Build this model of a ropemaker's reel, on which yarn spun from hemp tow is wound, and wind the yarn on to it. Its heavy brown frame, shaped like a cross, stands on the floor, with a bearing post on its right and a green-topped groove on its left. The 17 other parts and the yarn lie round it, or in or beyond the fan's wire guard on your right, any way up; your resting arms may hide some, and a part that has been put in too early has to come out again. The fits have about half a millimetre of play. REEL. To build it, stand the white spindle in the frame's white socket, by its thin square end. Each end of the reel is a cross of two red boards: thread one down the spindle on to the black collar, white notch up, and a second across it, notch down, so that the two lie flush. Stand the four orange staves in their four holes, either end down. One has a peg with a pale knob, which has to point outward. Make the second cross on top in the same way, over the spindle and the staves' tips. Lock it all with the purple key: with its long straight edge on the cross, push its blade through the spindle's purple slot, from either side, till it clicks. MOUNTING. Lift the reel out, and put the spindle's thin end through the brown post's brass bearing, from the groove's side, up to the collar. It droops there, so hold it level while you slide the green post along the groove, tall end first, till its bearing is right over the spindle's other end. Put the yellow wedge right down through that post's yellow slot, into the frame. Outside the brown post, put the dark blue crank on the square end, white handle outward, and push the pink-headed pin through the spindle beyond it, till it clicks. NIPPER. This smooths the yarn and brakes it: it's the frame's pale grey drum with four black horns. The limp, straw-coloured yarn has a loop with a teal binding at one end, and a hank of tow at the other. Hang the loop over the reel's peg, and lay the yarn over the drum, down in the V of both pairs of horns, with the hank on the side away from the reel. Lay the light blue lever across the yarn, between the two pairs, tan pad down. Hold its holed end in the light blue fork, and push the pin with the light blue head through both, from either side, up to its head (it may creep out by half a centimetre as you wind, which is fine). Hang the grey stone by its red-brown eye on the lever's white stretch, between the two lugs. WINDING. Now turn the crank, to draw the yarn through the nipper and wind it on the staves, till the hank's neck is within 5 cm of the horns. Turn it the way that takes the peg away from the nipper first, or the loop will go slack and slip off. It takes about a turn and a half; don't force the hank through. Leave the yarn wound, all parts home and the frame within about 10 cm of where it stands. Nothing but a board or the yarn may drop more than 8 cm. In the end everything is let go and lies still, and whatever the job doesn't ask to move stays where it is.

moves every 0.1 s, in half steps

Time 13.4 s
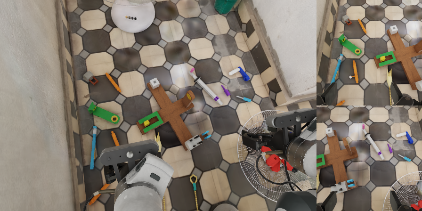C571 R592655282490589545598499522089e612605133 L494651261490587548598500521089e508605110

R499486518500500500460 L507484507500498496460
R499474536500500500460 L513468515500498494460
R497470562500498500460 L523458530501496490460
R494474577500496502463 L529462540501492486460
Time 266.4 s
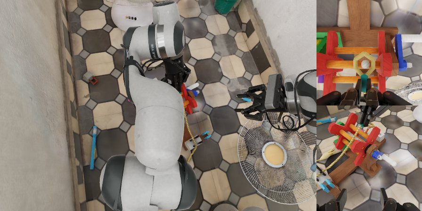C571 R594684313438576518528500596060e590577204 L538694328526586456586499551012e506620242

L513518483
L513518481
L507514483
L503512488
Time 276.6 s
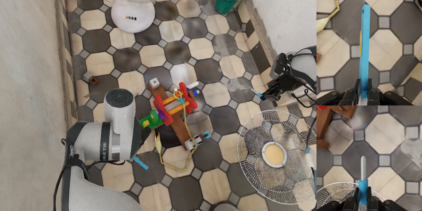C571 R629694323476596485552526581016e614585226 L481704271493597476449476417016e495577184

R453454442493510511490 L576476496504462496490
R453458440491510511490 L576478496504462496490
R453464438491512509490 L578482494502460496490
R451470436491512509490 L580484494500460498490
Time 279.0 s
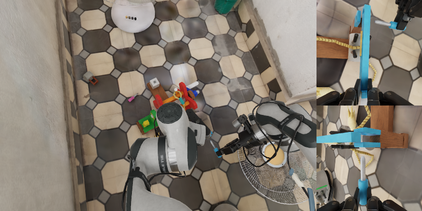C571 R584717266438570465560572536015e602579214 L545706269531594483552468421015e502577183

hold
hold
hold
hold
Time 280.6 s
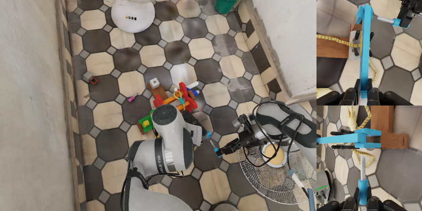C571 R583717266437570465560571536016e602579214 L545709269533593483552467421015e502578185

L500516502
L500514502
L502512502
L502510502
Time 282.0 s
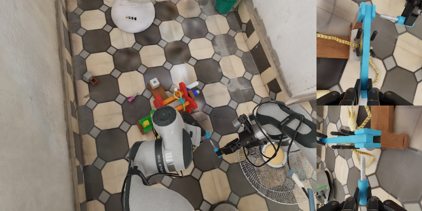C571 R583717266437570465560571536016e602579214 L545713269533593483552467421015e501578188

hold
hold
hold
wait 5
R498500504498500498490
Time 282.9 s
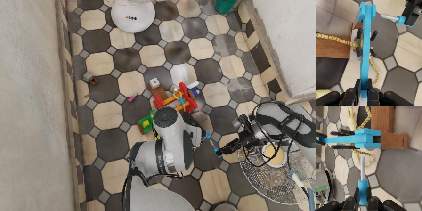C571 R583717266438570465560571536016e602579214 L545713269532593484552468421015e501578187

R499500508498498496490
R499500512
R499502510496498498490
R500504506
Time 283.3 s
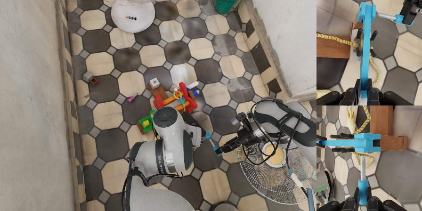C571 R583717267439570464561571536016e602579215 L545713269532593484552468421015e501578187

R502504504
R498502506
R497502510
R495502512
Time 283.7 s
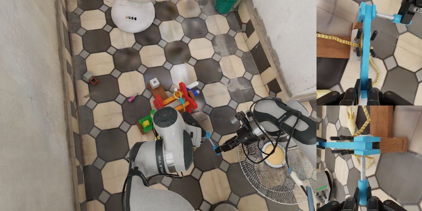C571 R582717269439570463561571535016e603579216 L545713269532593484552468421015e501578187

R495502512
R495502512
R495502512
R493502515
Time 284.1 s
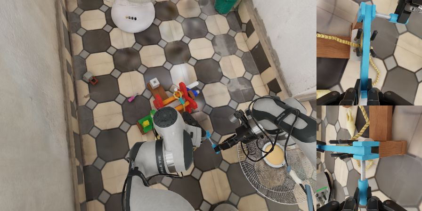C571 R582717270439570463561571535016e604580217 L545713269532593484552468421015e501578187

R491500517
R491498515
R491498515
R491500515
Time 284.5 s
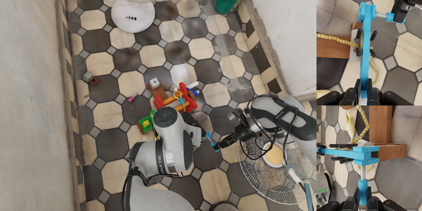C571 R580717272439570463561571535016e604580218 L545713269532593484552468421015e501578187

R491500515
R491500515
R491500515
R491500515
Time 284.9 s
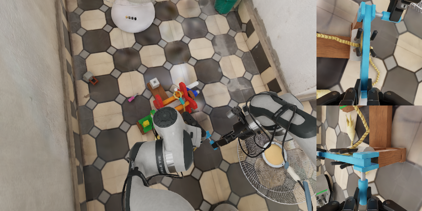C571 R579717274439570463561571535015e604581219 L545713269532593484552468421015e501578187

R491500515
R491500513
R493500513
R493500513
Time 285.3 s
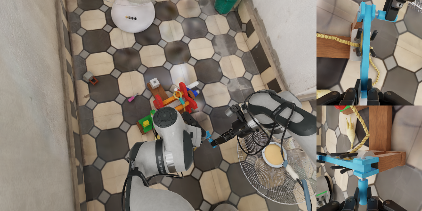C571 R578717276439570463561571535015e605581221 L545713269532593484552468421015e501578187

R493500513
R491500515
R491500515
R493500511
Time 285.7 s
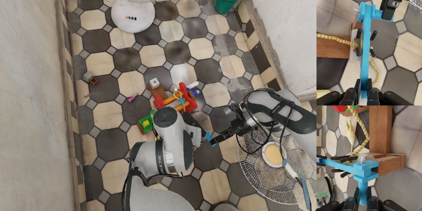C571 R577717278439570463561571535015e605581221 L545713269532593484552468421015e501578187

R496500506
R496500504
R496500504
R496500504
R496500504
R496500504
R496500504
R496500504500500500514 L500500502500500500514
R496498506500500500510 L500500502500500500510
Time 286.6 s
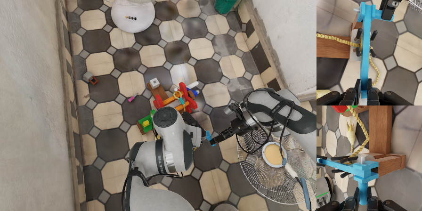C571 R577717278439570463561571535019e605581222 L545713269532593484552468421018e501578187

R496498506500500500510 L500498502500500500510
hold
R518488505 L492482503
R531470514 L484462505
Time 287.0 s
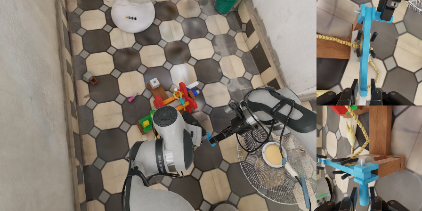C571 R578715279439570463561571535025e605581221 L544711270533593484552468421024e501578186

R543448515508496503500 L471440514500496504529
R547442508515492507500 L465436517498494506529
R541450489525488512500 L452450532501484512527
R532460477533482515500 L443464543501476518518
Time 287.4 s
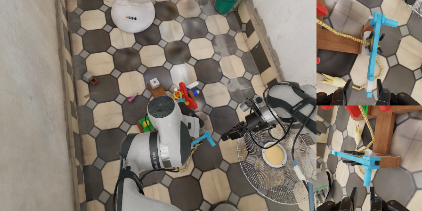C571 R587705280437571468552569550025e603579214 L536699275528595488561472426049e502577180

R525466468537482517534 L438478547504472520508
R525464468539482515534 L440482547504472520500
R528462472539482515531 L436488551505472518500
R528464472539482515522 L436492551507472517500
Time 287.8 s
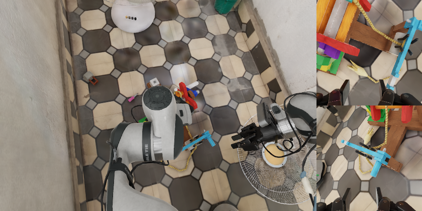C571 R593697275432571480536556575050e597577202 L523695286517598496579484440053e501577181

R526464472539482513514 L436494553507472515500
R528464472539484513505 L436496551507472517500
R528462472539482511500 L436498553509472515500
R528462472539482511500 L436502553509472515500
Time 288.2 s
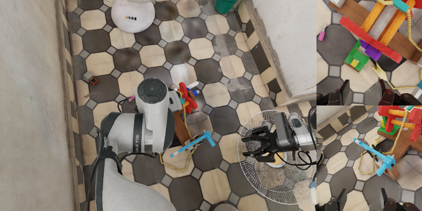C571 R599690269428569491520534592060e592576193 L510694297506600504591496458053e499578186

R528466472539484509500 L436504551511470513500
R528466470537484507500 L434504555511470515500
R520476476526488504500 L436508553513472513500
R511484485518492503500 L438510553513472513500
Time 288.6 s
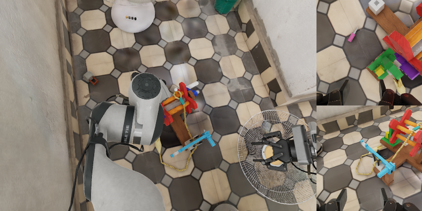C571 R604684265425566500510512599060e589577186 L497696307495599513598508480053e495579192

R504496494508496501500 L436512553515472513500
R500498496 L436512553515472513500
L438514553515472511500
L436516551515472509500
